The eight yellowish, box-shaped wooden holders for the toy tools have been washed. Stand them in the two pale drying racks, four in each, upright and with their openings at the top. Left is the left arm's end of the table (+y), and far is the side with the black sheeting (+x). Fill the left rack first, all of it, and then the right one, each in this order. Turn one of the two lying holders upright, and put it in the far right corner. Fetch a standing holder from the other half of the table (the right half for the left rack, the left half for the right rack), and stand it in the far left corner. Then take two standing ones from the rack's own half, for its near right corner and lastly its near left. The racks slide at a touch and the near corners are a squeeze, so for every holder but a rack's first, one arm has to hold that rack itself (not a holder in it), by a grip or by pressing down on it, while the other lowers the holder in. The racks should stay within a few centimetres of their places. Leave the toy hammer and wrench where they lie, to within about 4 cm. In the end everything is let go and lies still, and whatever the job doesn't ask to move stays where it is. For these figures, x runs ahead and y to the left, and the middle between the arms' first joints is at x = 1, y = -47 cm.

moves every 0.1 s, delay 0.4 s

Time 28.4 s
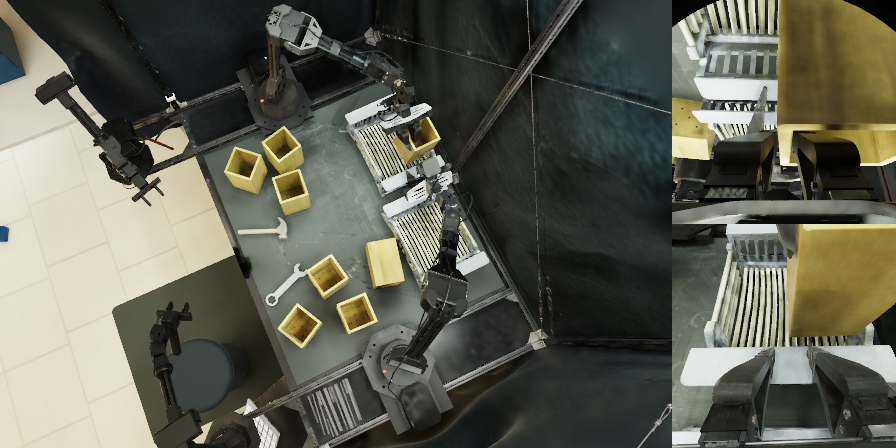C576 R559833380463554576590499544030 L557812387524581446410498456008

R494511496 L493501505
R494511496 L492501505
R494511496 L492499505
R494511496 L492499504
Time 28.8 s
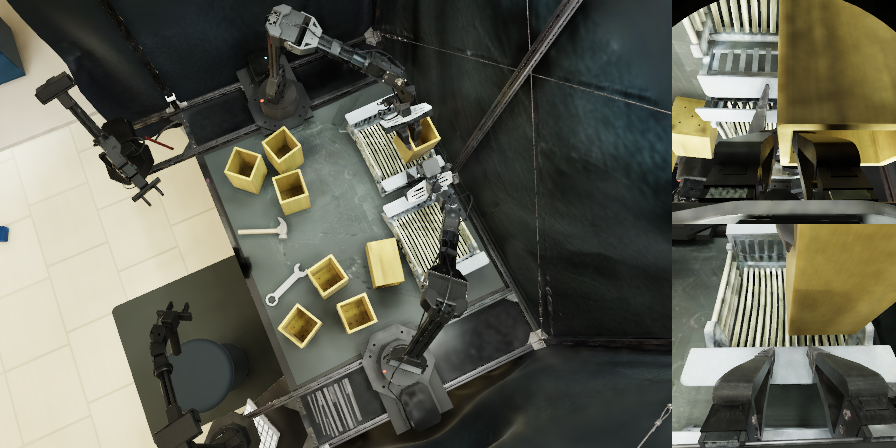C576 R559833380463554576590499544030 L557812387523581446410497457008

R494512496 L493500504
R494511496 L494499502
R494511496 L496500502
R494511496 L495502502
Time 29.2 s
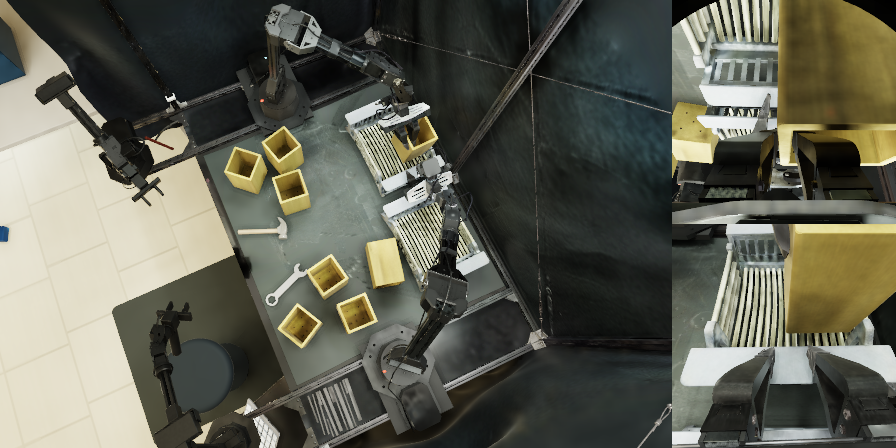C576 R559833380463554576590499544030 L556814389523581446410496457008

R494511496 L496502501
R494511496 L496505501
R494511496 L497505501
R494511496 L497506501
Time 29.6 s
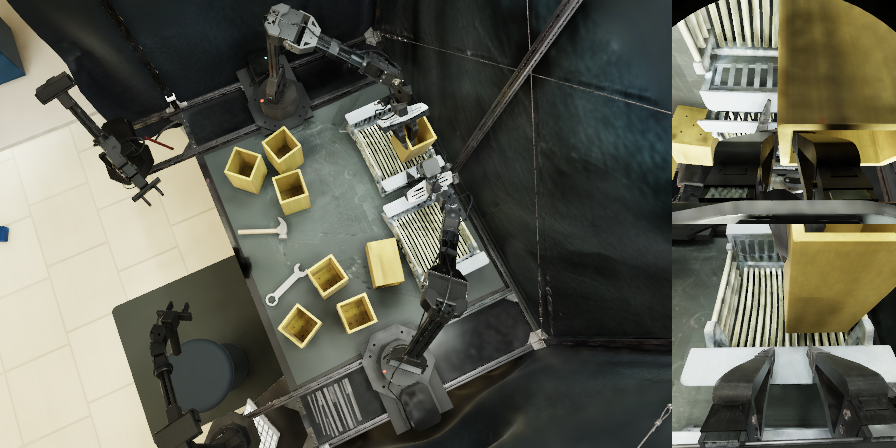C576 R559833380463554576590499544030 L555816389523581446410497457008

R494511496 L497508502
R494511496 L497509501
R494511496 L498510501
R494511496 L498511501
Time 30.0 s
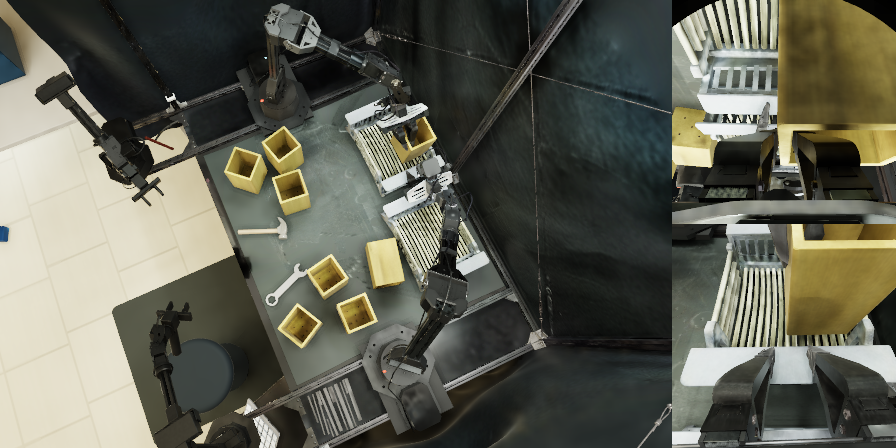C576 R559833380463554576590499544030 L555817389524581446410498457008

R494511496 L497511501
R494511496 L497511502
R494511496 L497511502
R494511496 L498511503501500501493
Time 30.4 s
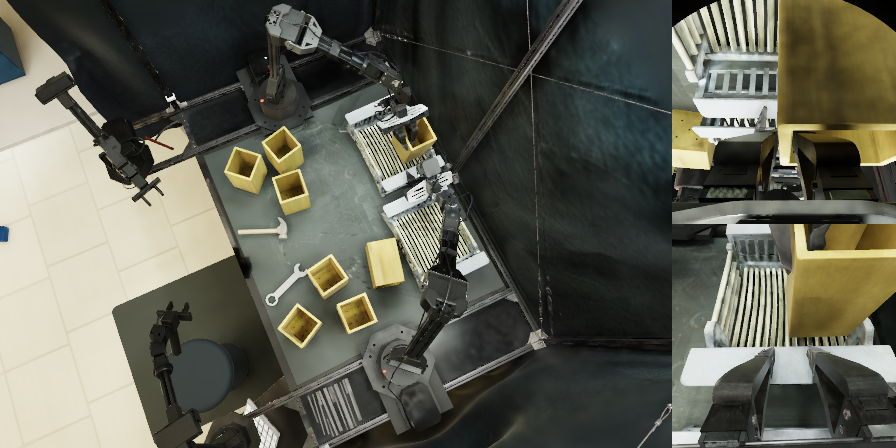C576 R559833380463554576590499544030 L556818390525580446410498456008

R494511496 L498511502
R494511496 L498512502
R494511496 L498512502
R494511496 L498512503
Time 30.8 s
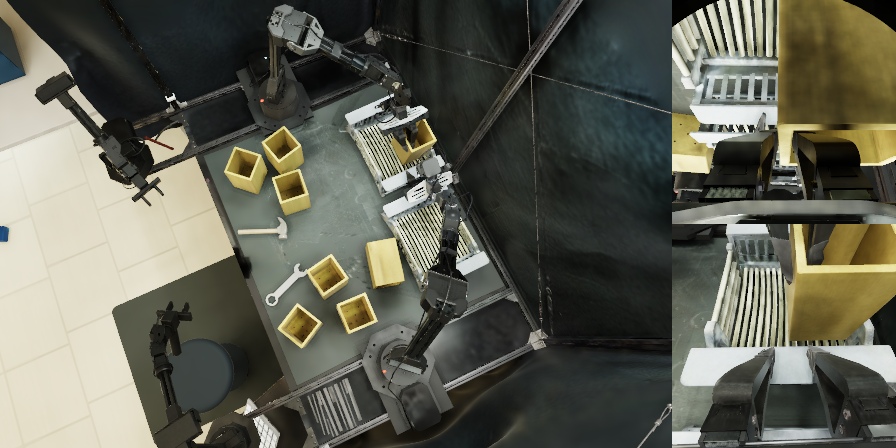C576 R559833380463554576590499544030 L556821390524580446410498457008

R494511496 L497515503
R494511496 L497518504
R493511496 L497518505
R493511496 L497521506502499503493
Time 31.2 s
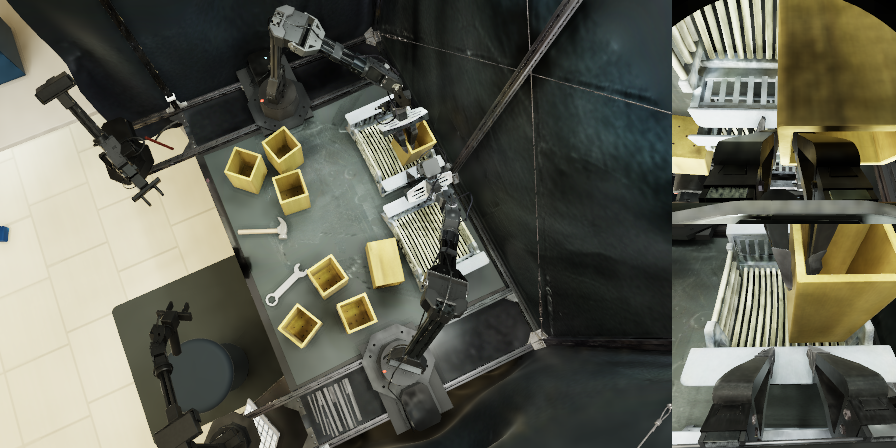C576 R559833380463554576590499544030 L556822389524580445410498457008

R493511496 L496523506502499503493
R493512496497499500500 L495524506502500504493
R493511496 L495526507503500504493
R493511496497499501500 L494528508503500504493
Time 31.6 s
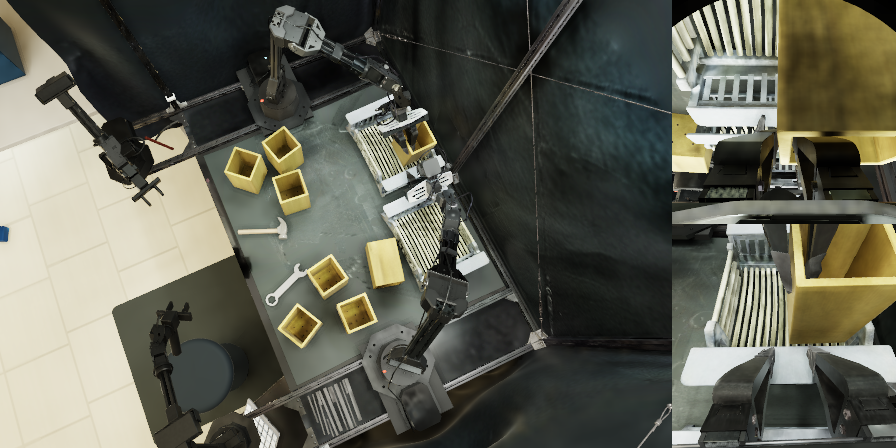C576 R559833380463554576590499544030 L557822388526579444410499457008

R493511496497498501500 L494531509503500504493
R492512496497498500500 L500500500500500500493
R492511496 L500500500
R492511497 L498504501
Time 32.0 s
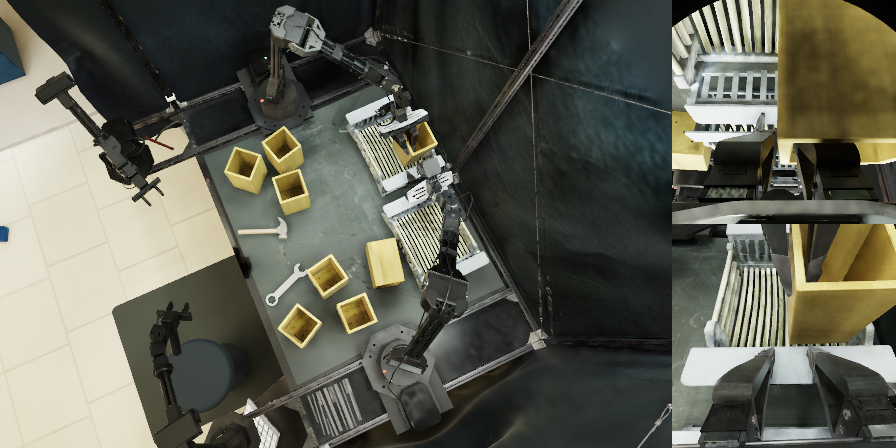C576 R559833380463554576590499544030 L557822388527578443410499457008

R492511496497498500500 L498504500
R492511496497498500500 L498504501
R492511496497498500500 L498501500499501500493
R491511496498498500500 L498498500498501499493
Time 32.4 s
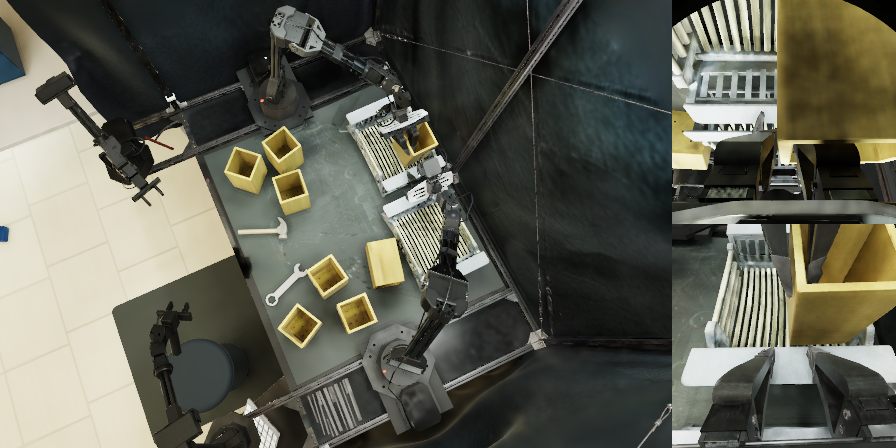C576 R559833380463554576590499544030 L558822387527577443410500457008

R492511496 L497498499495502497493
R492511496497499501500 L496499500492502496493
R492511496497499501500 L497500500491502496493
R492512496497498500500 L497502501492501497493
R492512496497498500500 L499503501495500498493
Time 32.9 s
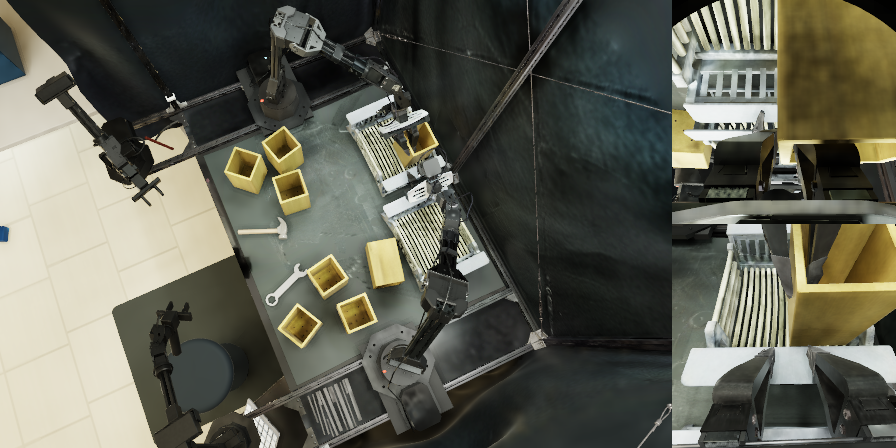C576 R559833380463554576590499544030 L558822387527576442409500458008

R492512496497498500500 L500505502
R491511496497498501500 L500506502
R492512496497499501500 L500506503
R492512496497499500500 L499506503
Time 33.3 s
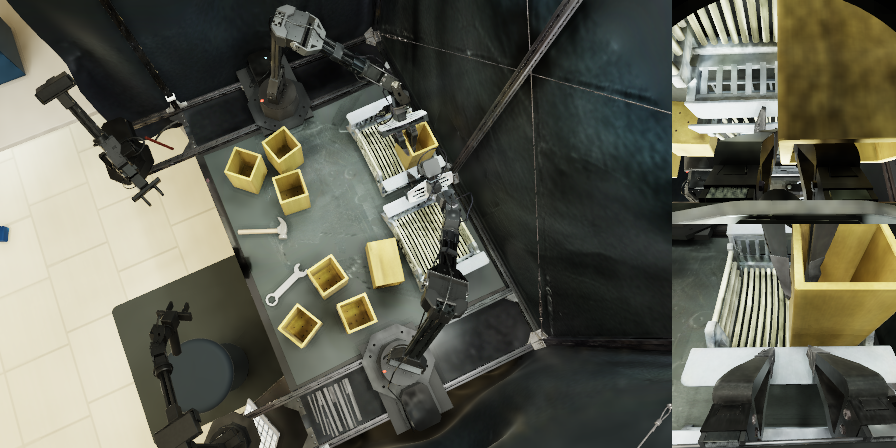C576 R559833380463553576590499544030 L558823387529570434408501461008

R492511496497498500500 L499506503
R492512496497498500500 L499506503
R492511496497498500500 L499506503
R492511496497499501500 L499506503
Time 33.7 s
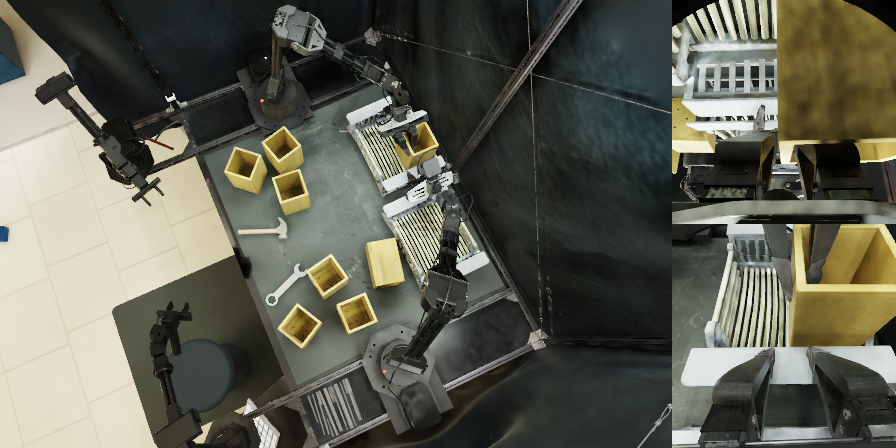C576 R559833380463553576590499544030 L558823387530568433408501460008

R492511496497498500500 L499506503
R492511496497498500500 L499506503
R492512496497498501500 L499506503
R492512496497498501500 L499505503501499501514
R492511496497499500500 L499505503501499501511
R492511496497498500500 L498505503500500501508
R492511496497498500500 L498504502
R492511496497498500500 L497493503500500502509
R492512496497499501500 L498482502500499502509
R492512496497499501500 L499471502501501500505
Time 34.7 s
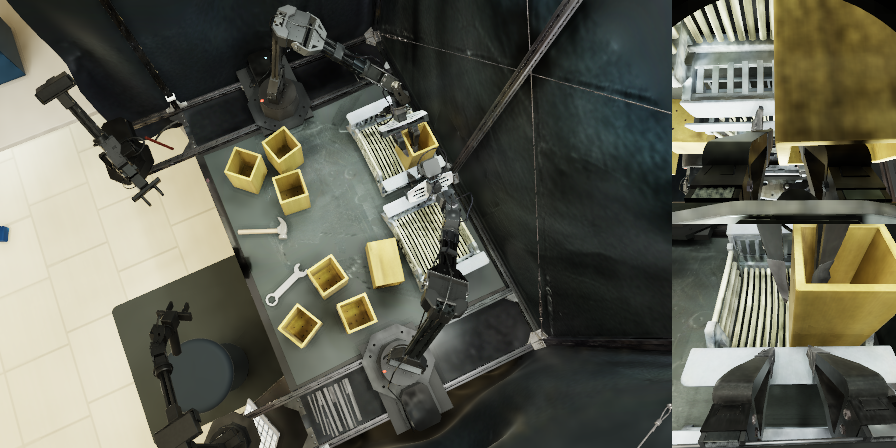C576 R559833380463553576590499544030 L558823387530568433408502460017

R492512496497498501500 L500459500500503497500
R492511496497498500500 L489458492501510496514
R492511496497498500500 L480462486502516496514
R492511496497498500500 L471471480502518497508
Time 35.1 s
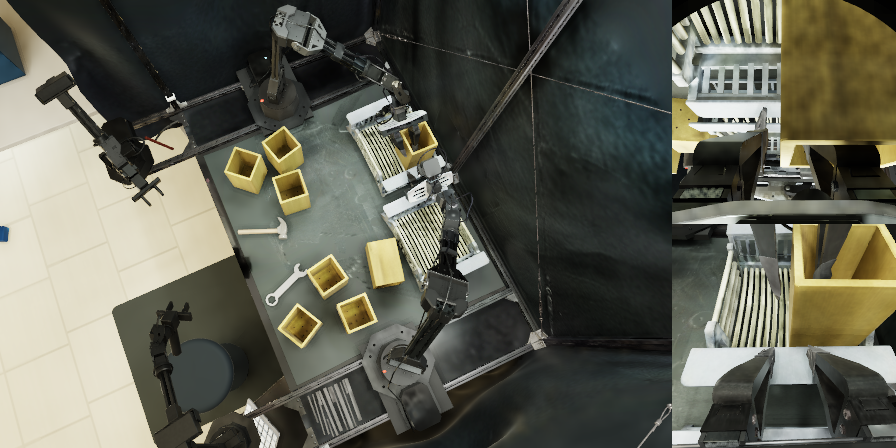C576 R559833380463553576590499544030 L558822388528570434409498460026

R492511496497498500500 L465477474502518497500
R492511496497499501500 L463483471502517497500
R492511496497499501500 L462487470502517497500
R492512496497498500500 L462490469502516498500
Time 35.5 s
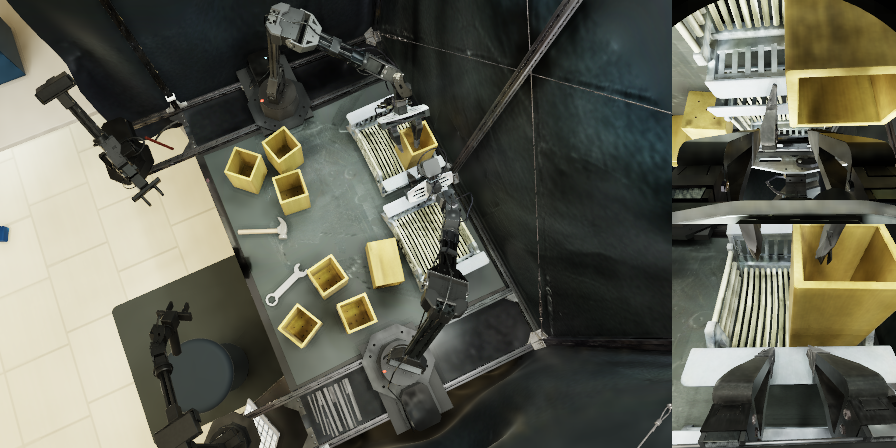C576 R559833380463553576590499544030 L554813387521571433405500469039

R492511496497498500500 L462493469502516499500
R492512496497498501500 L464493467502515499500
R492512496497498501500 L465493467501515498500
R492511496497499501500 L468493465501515498500
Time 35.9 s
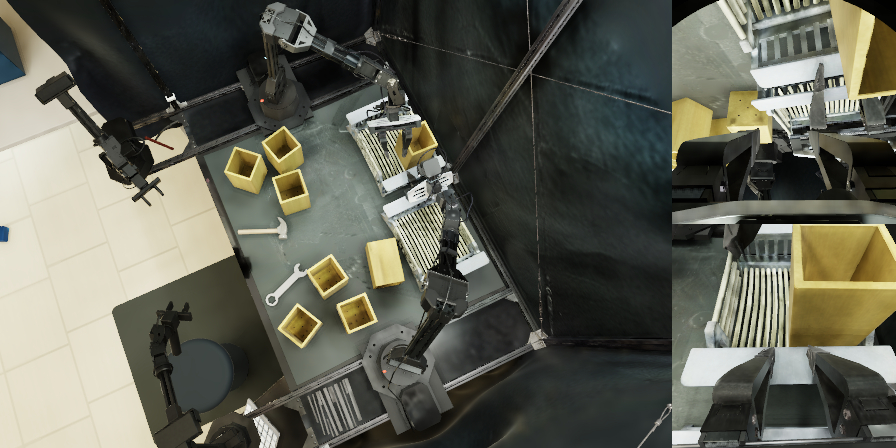C576 R559833380463553576590499544030 L543810378510573432401501487039

R492512496497499500500 L470492463501515498500
R492511496497498500500 L473493462502515499500
R492511496497498501500 L473495462502515499500
R492512496497498501500 L474496462502514499500
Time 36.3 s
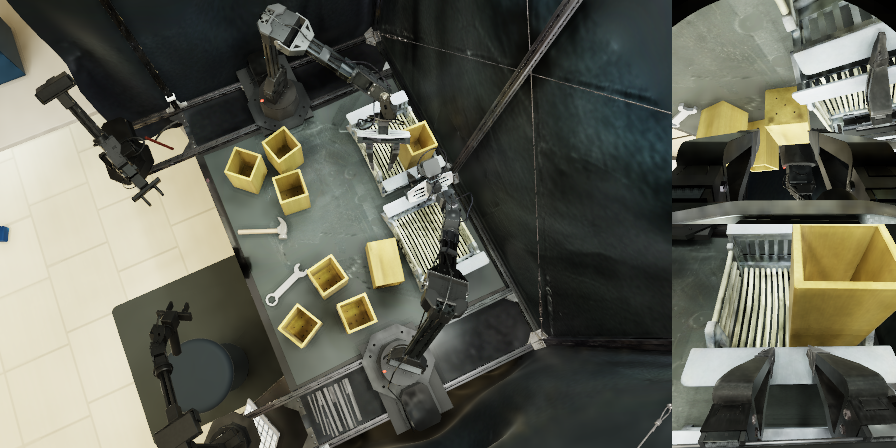C576 R559833380463553576590499544030 L532811368498575434400501504039

R492512496497498500500 L474496462501514499500
R492511496497498500500 L474496461501514499500
R492512496497498500500 L474496461501514500500
R492512496497499501500 L474496461502515500500
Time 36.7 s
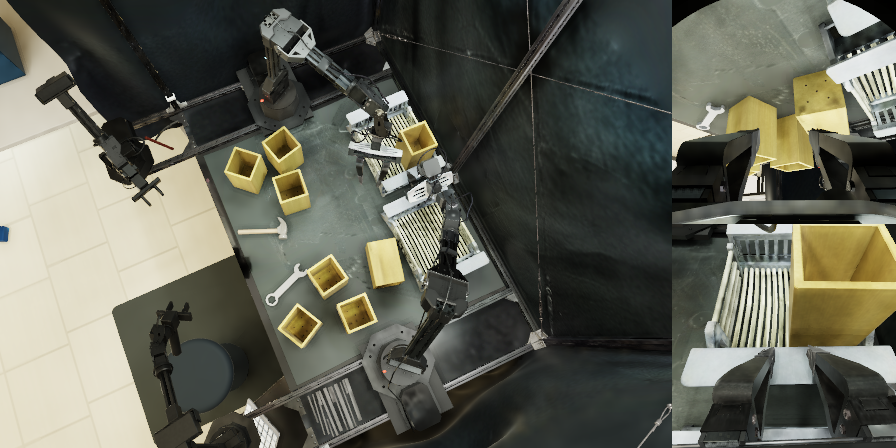C576 R559833380463553576590499544030 L523810357488577437402501520039

R492511496497499501500 L474496461502515499500
R493512496497499500500 L473496461501515499500
R492512496497498500500 L473497461501514499500
R492512496497498500500 L473496462501514499500
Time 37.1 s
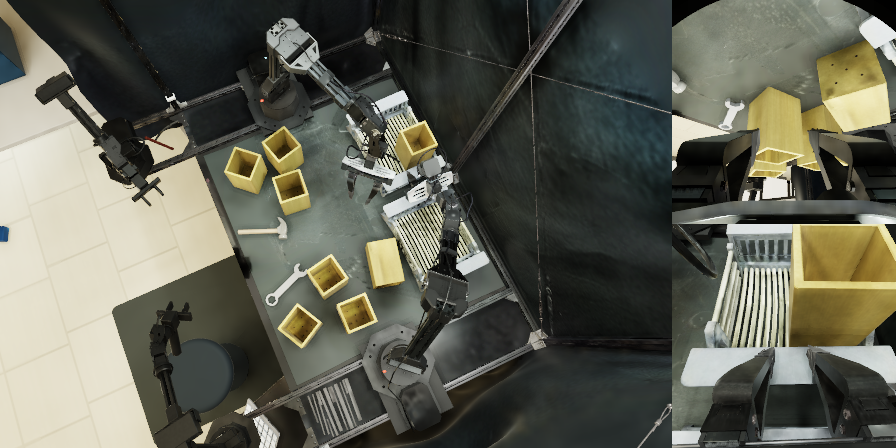C576 R559833380463553576590499544030 L515811344478578441406500535039

R493511496497499501500 L472496462501515499500
R492511496497498501500 L472495462501515499500
R492511496497498500500 L471495462501514499500
R492511496497499501500 L470495463500514499500
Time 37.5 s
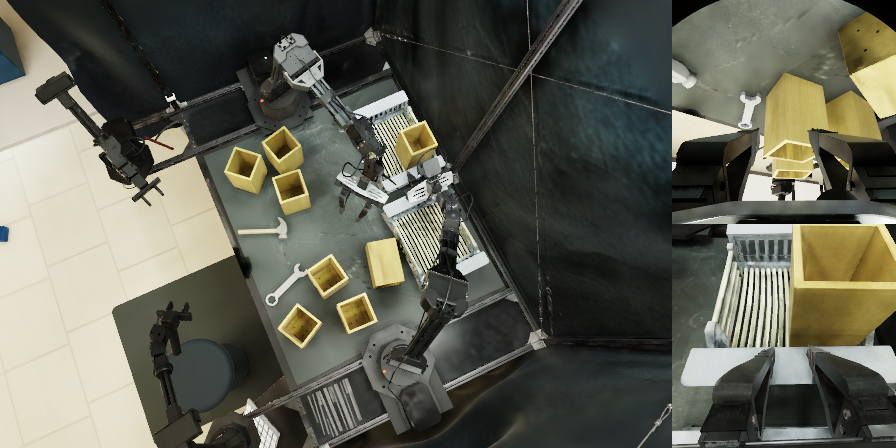C576 R559833380463553576590499544030 L507812332469580448413499550039

R492511496497499501500 L470494464500515499500
R492511496497498500500 L470494465500515499500
R492511496497498500500 L471495468500513499500
R492511496497498501500 L477494477499510499500
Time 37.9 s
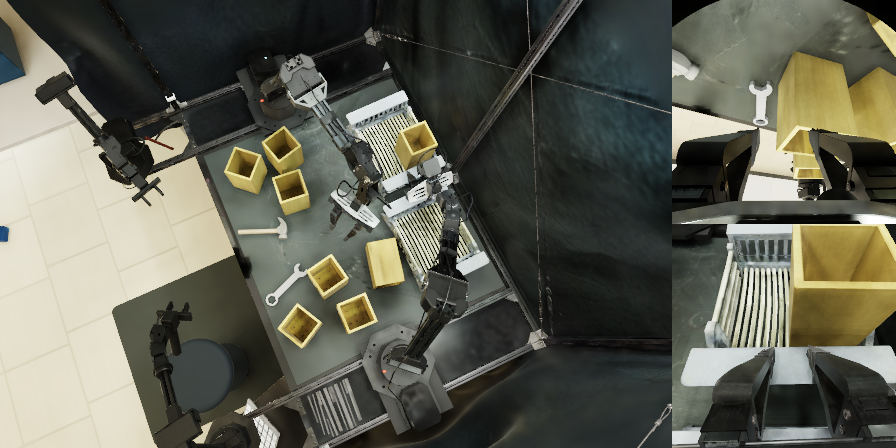C576 R559833380463553576590499544030 L499813320461581456422497563039

R492511496497498501500 L479492481499508499500
R492512496497499501500 L482491483499507498500
R492511496497498500500 L482492484499507498500
R492512496497498500500 L482490486498507499500
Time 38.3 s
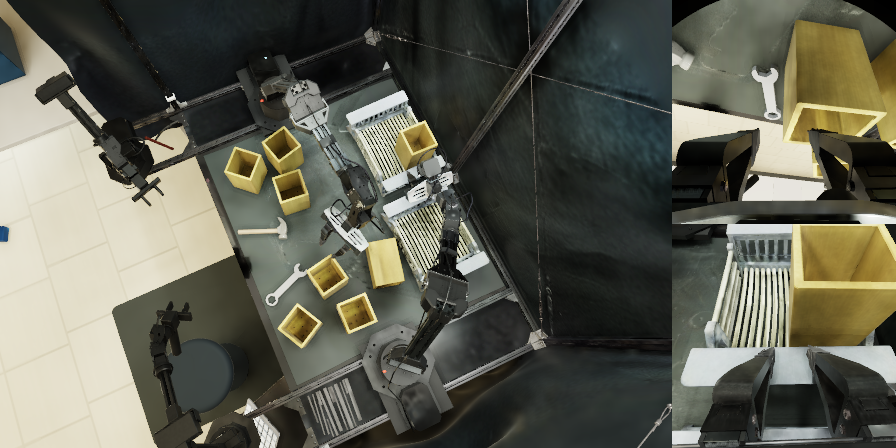C576 R559833380463553576590499544030 L491815309455581464433496574039

R492511496497498501500 L485490490498505499500
R492511496497498500500 L487489492498504499500
R492511496497498500500 L487489492498504499500
R493512496497499500500 L486489492498504499500
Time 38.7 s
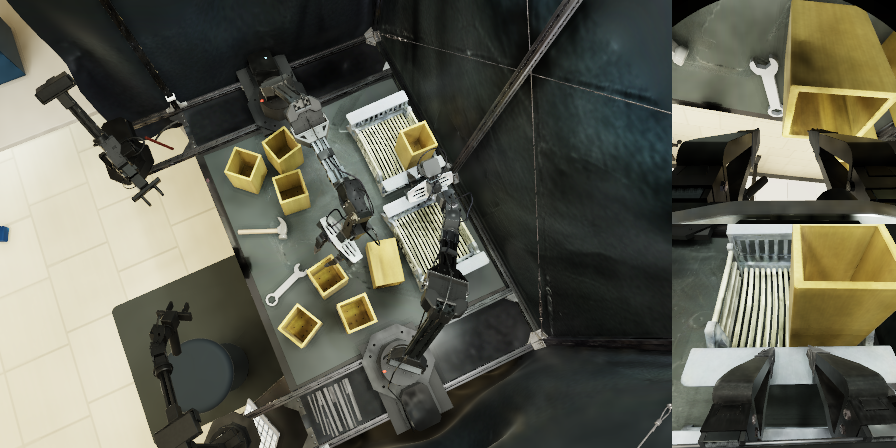C576 R559833380463553576590499544030 L487816304453582468438496579039

R492512496497499501500 L485489492498504499500
R493512496497499501500 L485489492497504499500
R492512496497498500500 L486489494498504499500
R492512496497498500500 L488489496498503499500
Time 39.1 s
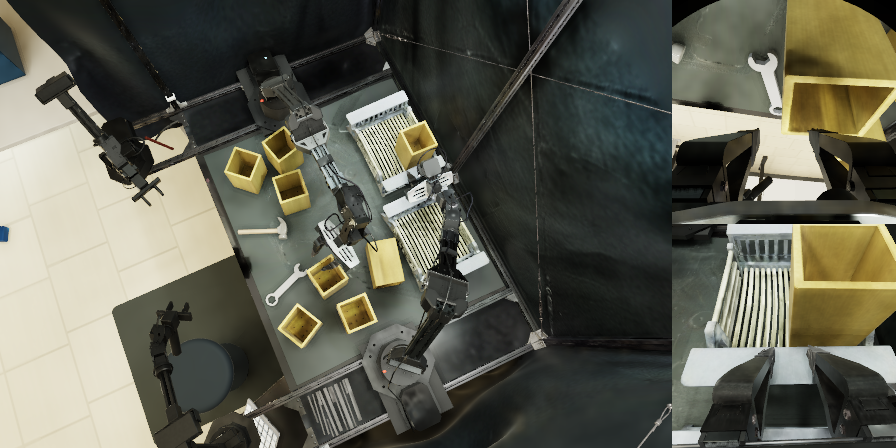C576 R559833380463554576590499544030 L485817301452582469441496581039

R492511496497498500500 L490488497498502499500
R492511496497498501500 L491487497497502499500
R492511496497498501500 L492488498
R492511496497498500500 L492487498498502499500
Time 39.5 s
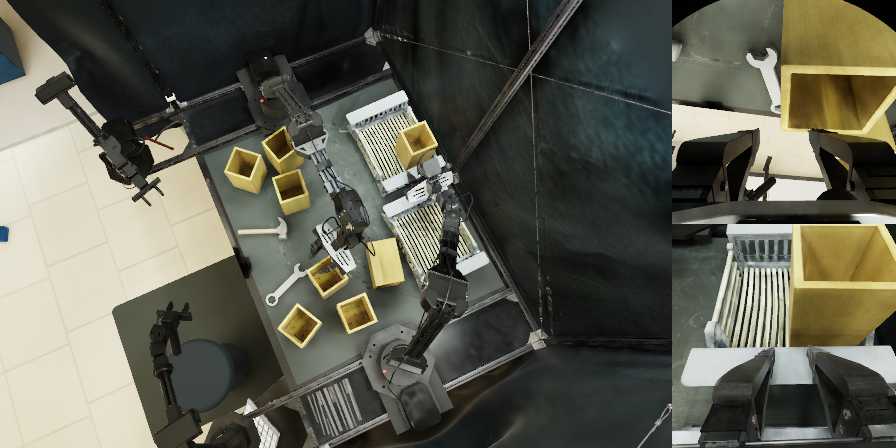C576 R559833380463554576590499544030 L483818300451582471443496582039

R492511496497498500500 L491487498
R492511496497498500500 L493489499
R492511496497499501500 L496494499
R492511496497499501500 L499496500
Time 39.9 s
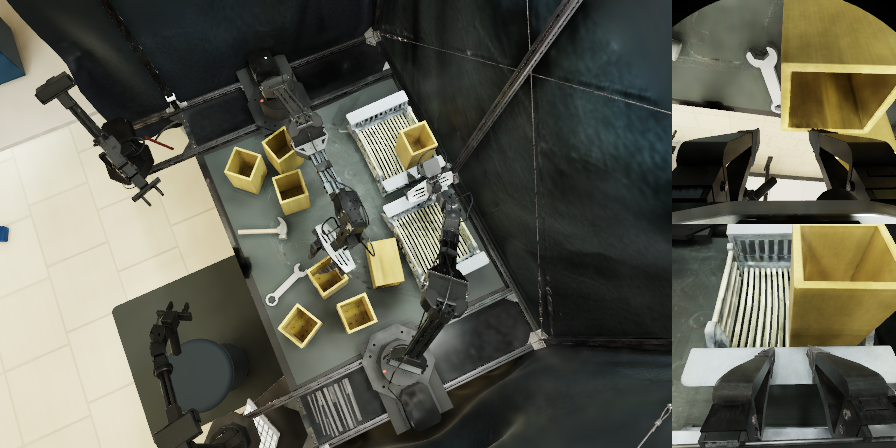C576 R559833380463554576590499544030 L483817300451582470443496582039

R492512496497498500500 L501497500
R492511496497498500500 L501496500
R493511496497499501500 L501497500
R492512496497498501500 L501497500
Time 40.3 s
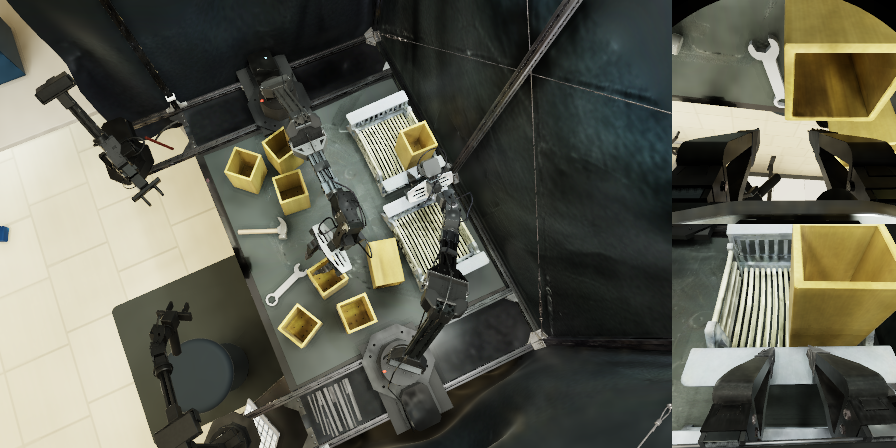C576 R559833380463554576590499544030 L481816299451582471445497584039

R493511496497499500500 L501498500
R492512496497499501500 L501498500
R492512496497498501500 L500497500
R492512496497498500500
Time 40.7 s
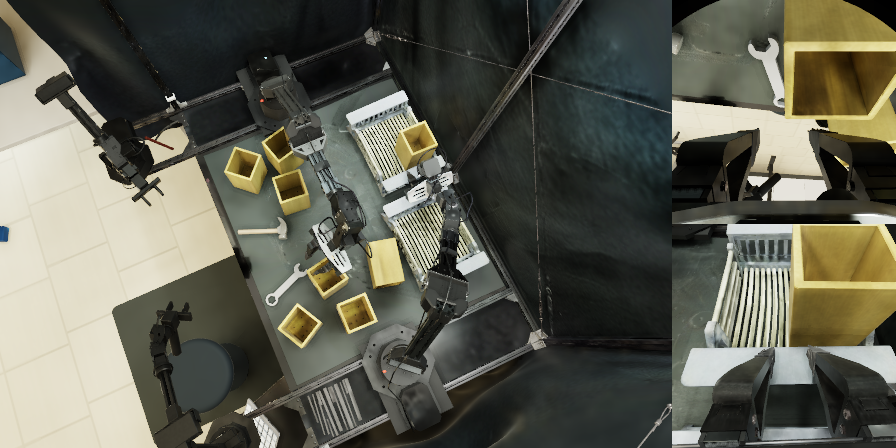C576 R559833380463554576590499544030 L481815299451582471445497584039

R492511496497498500500
R493511496497499500500
R492511496497499501500
R493511496497498500500 L502511499499499500500
R492511496497498501500 L503523498
R492512496497498500500 L502531499
R492511496497499500500 L501533501
R492511496497498500500 L501532501
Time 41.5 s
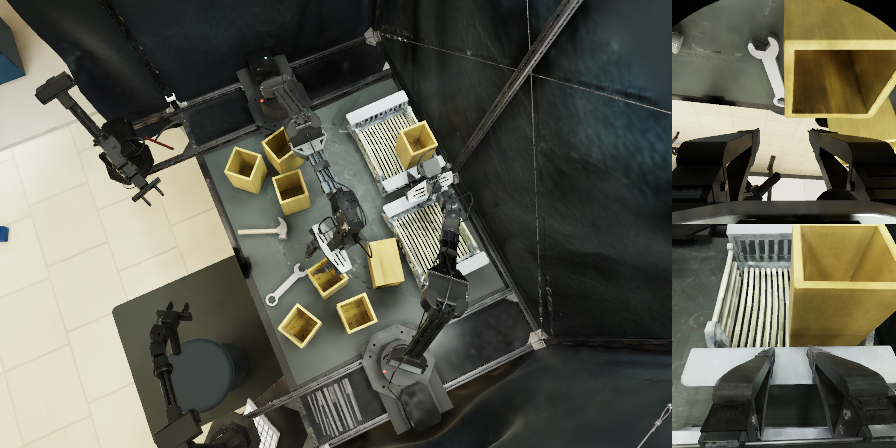C576 R559833380463554576590499544030 L481815299451582470445498583039

R493512496497498501500 L500533501
R493511496497499501500 L500523501
R493511496 L500514501
R492512496497498500500 L500507502
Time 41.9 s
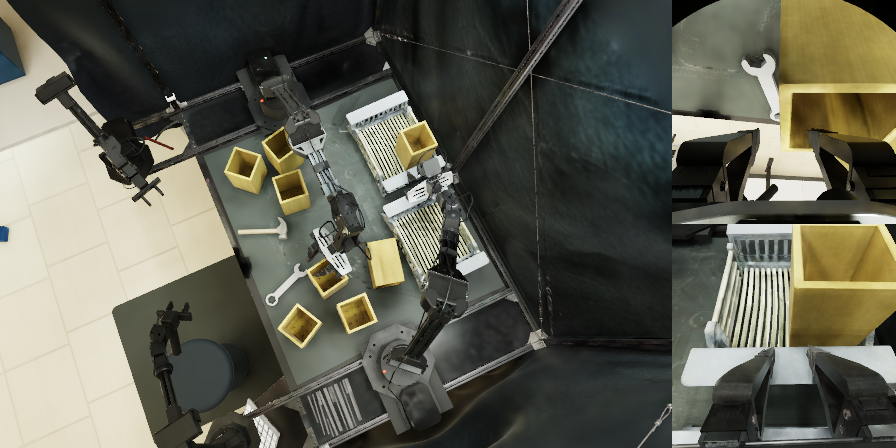C576 R559833380463554576590499544030 L481825299452582470444498583039

R492511496497498501500 L500505502
R492512496497498501500 L501501502
R492511496497499500500
R492511496497498500500 L501501502500500500461
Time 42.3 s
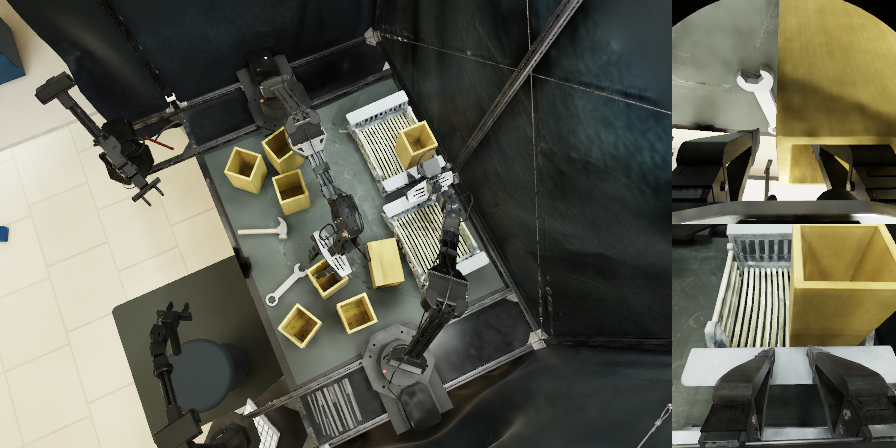C576 R559833380463554576590499544030 L481832298452582469444499583039

R492512496497498501500 L500501502500500500461
R492511496497498501500 L500500502500500500475
R492511496497499500500 L501500502500500500493
R492511496497498500500 L500500502500500500493
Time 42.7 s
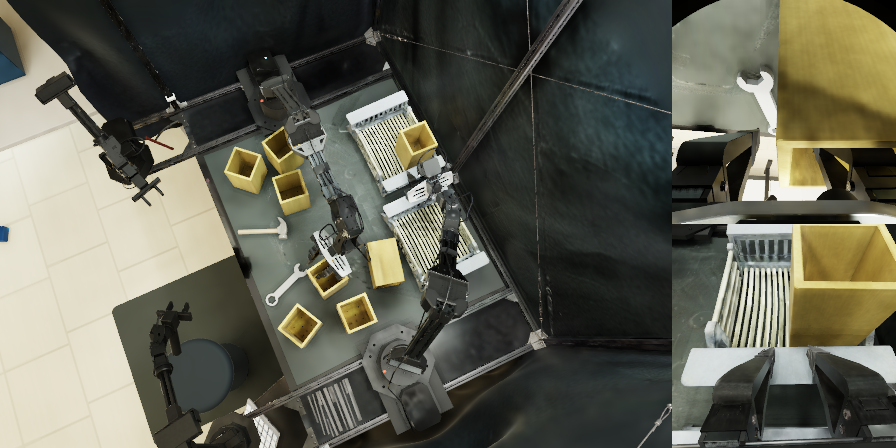C576 R559833380463554576590499544030 L481832298452582469444498583032

R492512496497498501500 L500500501500500500493
R492512496497498501500 L501486501
R492511496497499500500 L501471500
R492511496497498500500 L501452499
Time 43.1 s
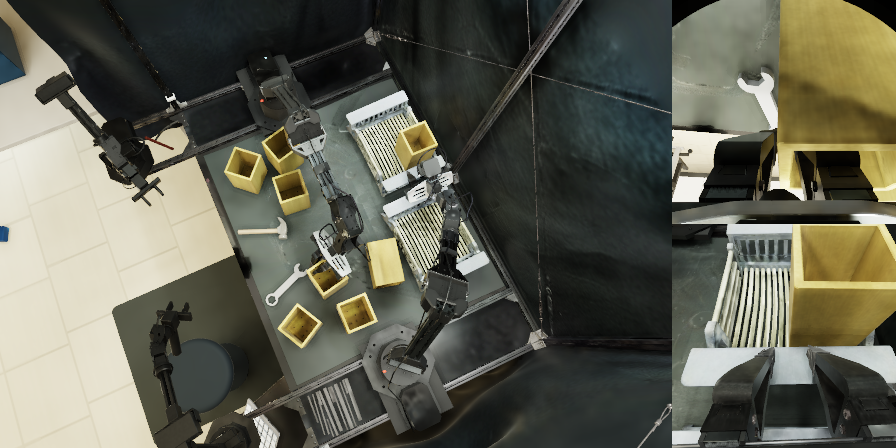C576 R559833380463554576590499544030 L481832299452582469444498583008

R492511496497498501500 L502440498
R492512496497498501500 L502457498
R492512496497498500500 L501484499
R492512496497498501500 L500505498
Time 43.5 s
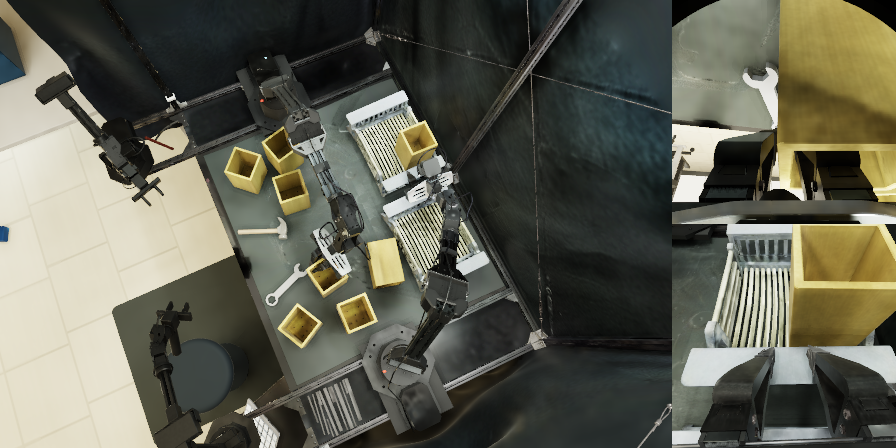C576 R559833380463554576590499544030 L481828299451582470444497583008

R493511496497499500500 L501508497
R493511496 L501508498
R493512496497499500500 L501508498
R493512496497498501500 L500506498
